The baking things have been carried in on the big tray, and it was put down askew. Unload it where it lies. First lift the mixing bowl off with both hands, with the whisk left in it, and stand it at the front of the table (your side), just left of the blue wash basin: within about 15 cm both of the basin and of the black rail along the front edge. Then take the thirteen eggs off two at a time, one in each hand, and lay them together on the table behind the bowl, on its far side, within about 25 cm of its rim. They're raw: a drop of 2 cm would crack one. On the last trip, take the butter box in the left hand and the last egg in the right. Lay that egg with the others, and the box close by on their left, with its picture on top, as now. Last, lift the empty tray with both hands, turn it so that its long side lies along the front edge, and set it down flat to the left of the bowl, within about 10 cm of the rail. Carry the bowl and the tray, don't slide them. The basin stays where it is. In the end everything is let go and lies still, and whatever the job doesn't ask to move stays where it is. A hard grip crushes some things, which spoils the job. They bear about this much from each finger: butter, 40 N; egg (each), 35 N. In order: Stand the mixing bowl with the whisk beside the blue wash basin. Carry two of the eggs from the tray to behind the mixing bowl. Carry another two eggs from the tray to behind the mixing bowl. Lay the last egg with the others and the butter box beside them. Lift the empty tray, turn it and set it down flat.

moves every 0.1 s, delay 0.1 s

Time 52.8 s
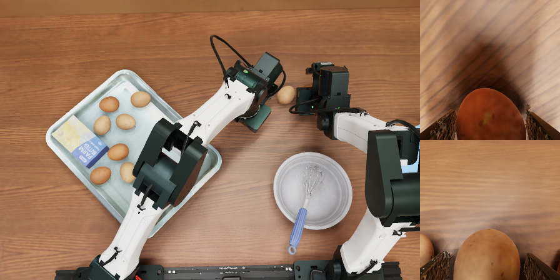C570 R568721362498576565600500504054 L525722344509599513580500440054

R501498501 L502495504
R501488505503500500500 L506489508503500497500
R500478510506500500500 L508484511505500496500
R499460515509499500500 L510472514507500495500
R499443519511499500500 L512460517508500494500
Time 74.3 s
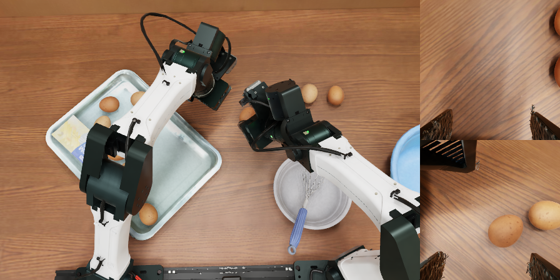C570 R523699334463579550580499561063 L500703353518595525581499442060

R463502482498503499500 L466485490500503500500
R462502484498503499500 L467486490501503500500
R463503484497502499500 L466486489500503500500
R464503484498502499500 L466487490500503501500
R463502484 L466487490500504501500
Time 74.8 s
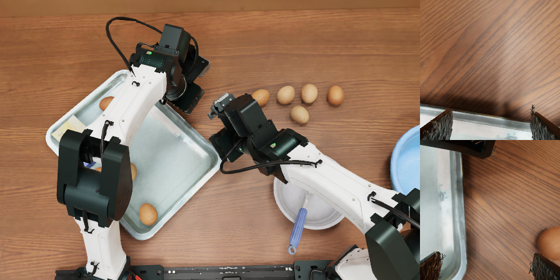C570 R507699326463580547578499563065 L484703350517596521581499442060

R462503483498502499500 L466488489500504501500
R462503483498502499500 L466488489500504500500
R462503484498502499500 L467488489500503500500
R462503483 L467488489500503501500
R462503483498502499500 L467489489500504501500
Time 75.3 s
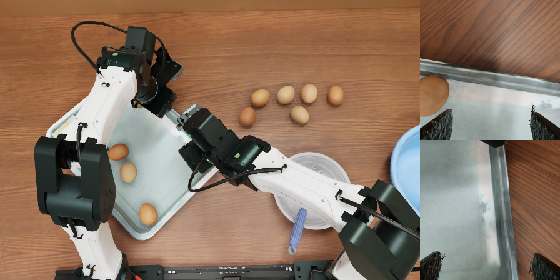C570 R490700320463582544576499565065 L468704347515597518581499441060

R462503482498501499500 L467489490500504501500
R462503483 L467489489500504501500
R462503482499501499500 L467489490500504501500
R462503482 L467489489500504501500
R461503482499501499500 L467490490501504501500
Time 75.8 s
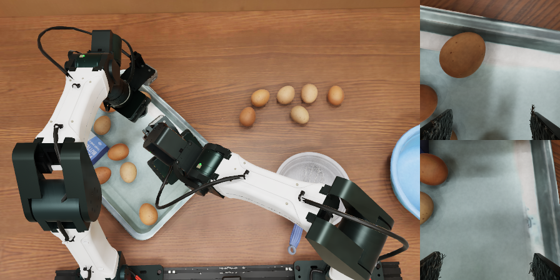C570 R474701313463583541574500567065 L452704344513598515581499441060

R461504482 L466490490501504501500
R463505483499501499500 L467491489501504500500
R475505487 L478490492501503500500
R479505489 L482492493501503500500
R481505490 L486493494501504500500
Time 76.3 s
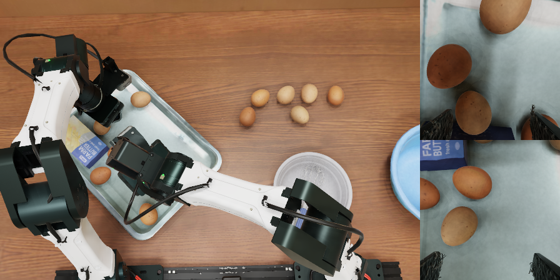C570 R460702308463584539573500569065 L437705341511599513580499440060

R480506489 L484494494
R483508489 L486495494
R489507491 L493495495
R493508494 L498498495
R494508495 L500501496
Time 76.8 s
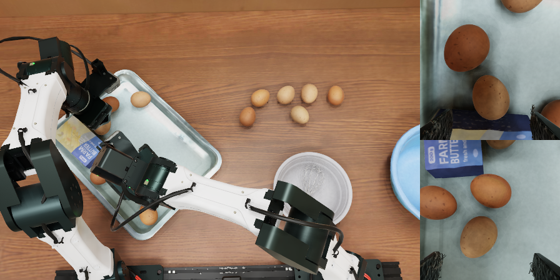C570 R453704306463584540573500568065 L431705340510599514579500439060

R494510495 L500502496
R493511495 L499502498
R492510494 L499504499
R492509495 L499505499
R493506495 L500503499
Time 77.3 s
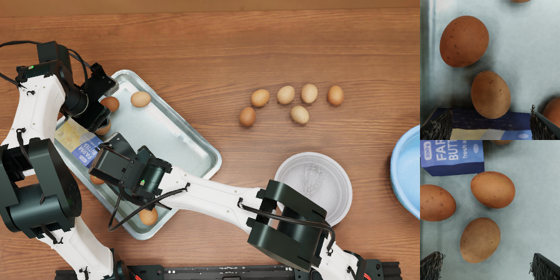C570 R452707306465585539573499568065 L430707339511599513579499438060

R494504495
R495502495 L502500500
R495502495 L502500500
R496502496 L502500500
R498502498
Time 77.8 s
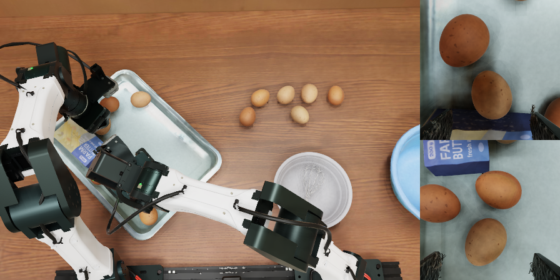C570 R451708305464585540574499568065 L429707339511598513578499438060

hold
hold
hold
hold
R502508505 L502508500499502500500
R503515510500501499500 L504516500499504500500
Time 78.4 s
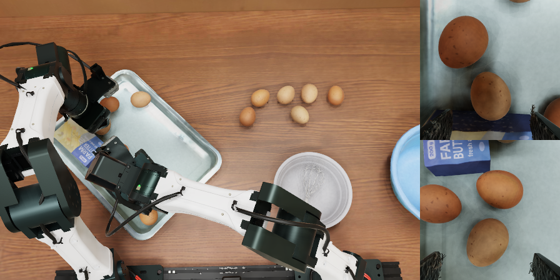C570 R450708305464584541574499567065 L430707339512598513578499438060

R504523510 L504522500499505500500
R505528508499500497500 L505524499498506500500
R505525509499500497500 L505521500498506500500
R508519508499500497500 L505515501499505500500
R508518507499500497500 L504512501500503500500
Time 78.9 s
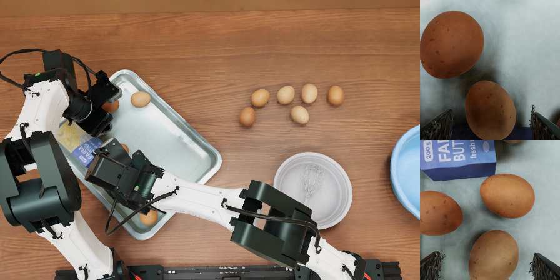C570 R447714306463583541574500567065 L430715339512599512575498434060

R507516506499500497500 L504510502
R508518505499499497500 L504511501
R508516504499499497500 L504510501
R507515503499499497500 L504509500
R507516501499499496500 L503509502
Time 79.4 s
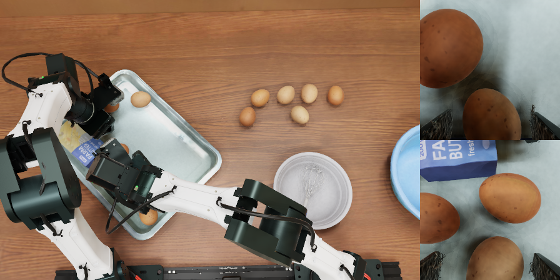C570 R446717307462583542575500567065 L430718339512598512575499433060

R507516501499498496500 L502508502
R507512501499498497500 L503506501
R506508501 L503504500
R507507501499498497495 L503502501500500500495
R508508501499498497495 L503502501500500500495
